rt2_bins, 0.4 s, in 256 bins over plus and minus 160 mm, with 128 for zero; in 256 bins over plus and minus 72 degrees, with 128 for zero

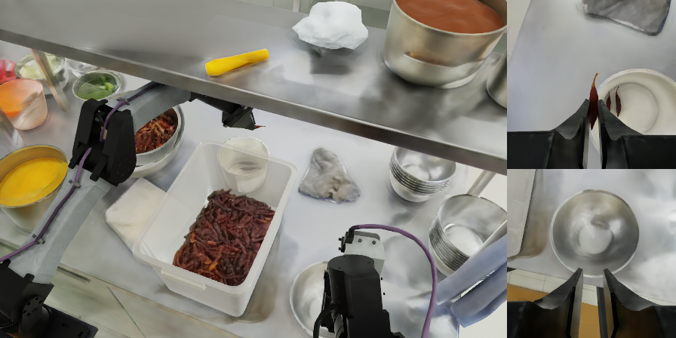R 222 -202 207, 71 16 -68, 21 -98 0, 21. L 615 116 156, 36 -71 -60, -92 -36 -13, 9. Camera -61 -153 872, 58 23 -78, 37 -93 0

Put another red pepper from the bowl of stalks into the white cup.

0 128 128 128 128 128 128 189 118 130 93 140 134 129 186
